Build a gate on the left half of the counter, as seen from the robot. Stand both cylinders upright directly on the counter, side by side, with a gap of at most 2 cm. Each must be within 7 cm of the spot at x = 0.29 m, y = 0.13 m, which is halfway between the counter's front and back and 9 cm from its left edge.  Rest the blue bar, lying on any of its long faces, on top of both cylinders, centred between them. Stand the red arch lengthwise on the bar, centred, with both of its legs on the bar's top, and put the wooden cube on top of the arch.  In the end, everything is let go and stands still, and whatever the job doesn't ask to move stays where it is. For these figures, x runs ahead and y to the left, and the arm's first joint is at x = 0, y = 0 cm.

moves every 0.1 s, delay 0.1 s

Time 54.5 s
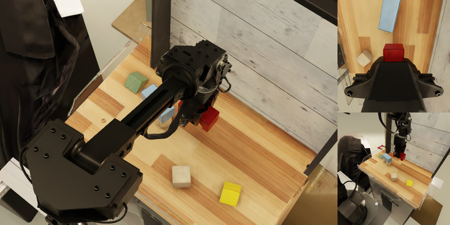C565 R506692339498600497438497422029

R474493514501507499490
R476495514501509499490
R480496512501506499490
R486501509501506499490
R490504507501508499490
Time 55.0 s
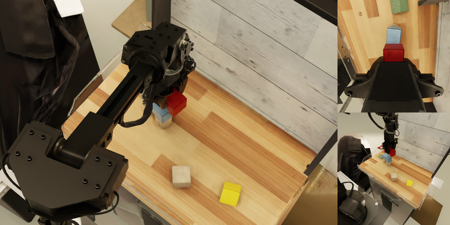C565 R494691344498600497426497433029

R492505506500507499490
R494503505500504499490
R497505503
R500506502
R500507501
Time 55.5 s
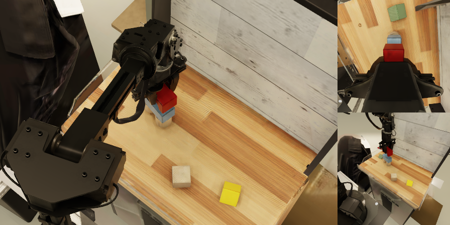C565 R492693347499600499420498440029

R500508500
R500507500
R500503500
hold
hold
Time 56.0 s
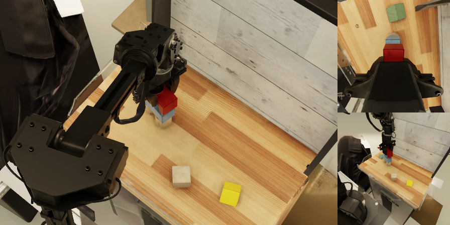C565 R492695347499600499420498440029

hold
R500504500
R499506500
R498508499
R498508499
R498505500
R499502500
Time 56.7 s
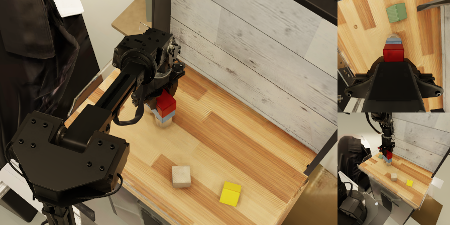C565 R491698347499600499420499440029

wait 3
R500500500500499500527
R500500500500499500527
R500500500500499500522
hold
hold
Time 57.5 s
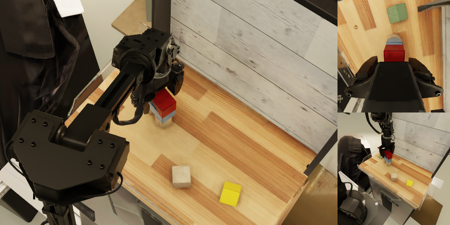C565 R491698347499600498420499439055

hold
R500485500
R501471500
R507465492500507500500
R514463488502513499500
R518477479502513499500
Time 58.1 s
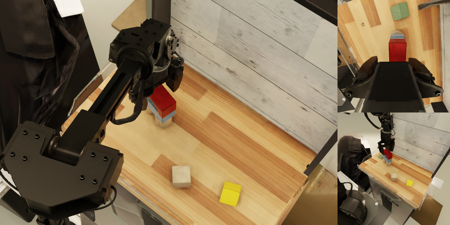C565 R491690345498600496418497442055

R522489473502512499500
R521496469501512500500
R516503466500511500500
R511509466501511500500
R507511467500511500500
